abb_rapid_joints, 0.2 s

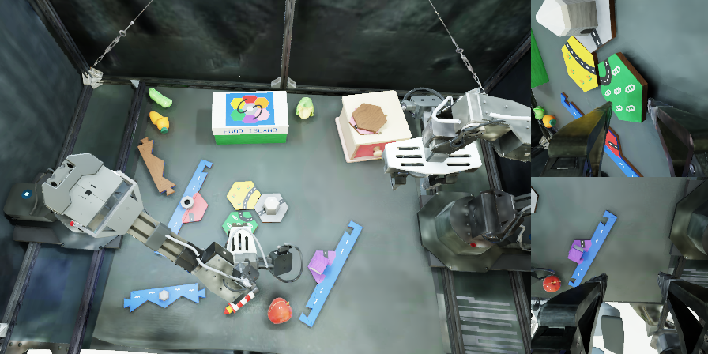R joints -4 -25 15 1 100 84, 3 -247 280, -1 -1 -100, 6 -100 1, 50. L joints -25 30 6 34 79 -45, -50 87 34, 65 6 -76, -75 -6 -65, 35. Camera -271 19 890, 41 1 -91, 5 -100 1
T_ROB_R: MoveAbsJ [-4.1,-24.9,15.0,1.0,99.7,84.1], vmax, fine, tool0;
T_ROB_R: g_MoveTo 50.1;
T_ROB_L: MoveAbsJ [-25.2,30.3,5.9,33.9,78.9,-45.0], vmax, fine, tool0;
T_ROB_L: g_MoveTo 34.7;

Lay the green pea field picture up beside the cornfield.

T_ROB_R: g_MoveTo 50.7;
T_ROB_L: MoveAbsJ [-26.7,30.9,4.4,33.4,79.6,-45.9], vmax, fine, tool0;
T_ROB_L: g_MoveTo 35.9;
